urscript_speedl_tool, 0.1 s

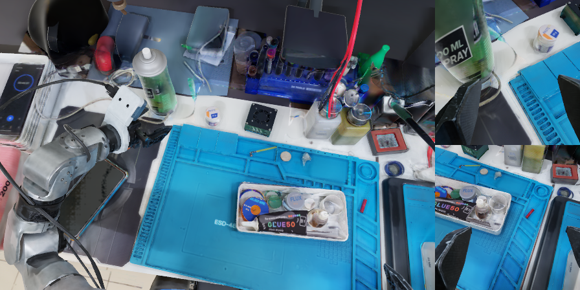R 284 444 3, -17 59 79, 98 1 20, 82. L -126 530 275, 56 56 61, 75 -4 -66, 63. Camera 620, 0 92 38, 100 0 0

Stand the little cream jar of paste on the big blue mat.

speedl(in_tool([0.000, 0.000, 0.000, 0.00, 0.00, 0.00]), a=5) # right
rq_move(0) # right
speedl(in_tool([0.047, 0.126, 0.204, 0.09, 0.02, 0.03]), a=5) # left
rq_move(64) # left
